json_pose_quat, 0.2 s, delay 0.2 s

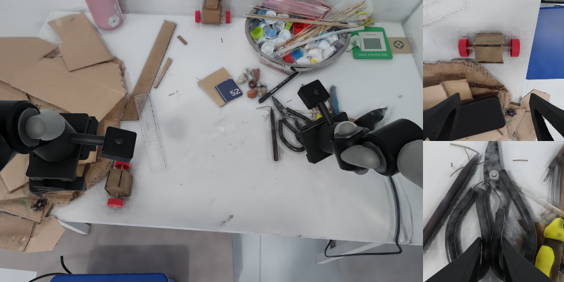R 597 -24 13, 49 30 -82, 53 -85 1, 20. L 449 378 125, 1 0 -100, -100 -4 -1, 70. Camera 274 135 575, 47 6 -88, 8 -100 -3
{"right": {"position": [0.597, -0.024, 0.013], "rotation": [0.080, -0.916, -0.263, -0.291], "gripper": 0.020}, "left": {"position": [0.449, 0.378, 0.125], "rotation": [0.006, -0.720, 0.694, -0.004], "gripper": 0.070}}

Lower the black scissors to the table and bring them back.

{"right": {"position": [0.594, -0.025, 0.031], "rotation": [0.081, -0.916, -0.263, -0.291], "gripper": 0.011}, "left": {"rotation": [0.006, -0.721, 0.693, -0.005], "gripper": 0.071}}
